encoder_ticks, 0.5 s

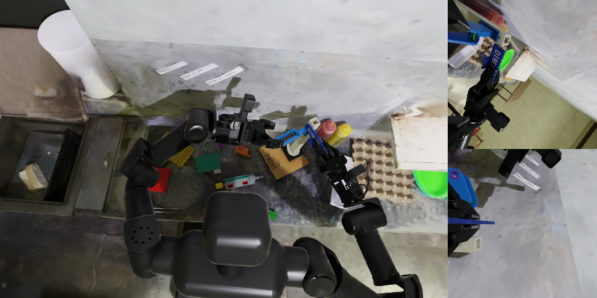R joints 52 -57 -31 -130 -59 -8 12, 422 -301 385, 85 52 5, 52 -85 0, 6. L joints -55 25 -49 -103 103 46 2, 417 -158 437, 5 -98 -17, -81 -14 57, 107. Camera 37 29 1284, 34 2 -94, 8 -100 1
2637,1399,1694,564,1374,1957,2188,6,1419,2330,1485,879,3220,2574,2070,107

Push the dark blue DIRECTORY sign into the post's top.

2514,1327,1725,569,1306,2026,2131,0,1419,2330,1485,879,3220,2574,2070,107
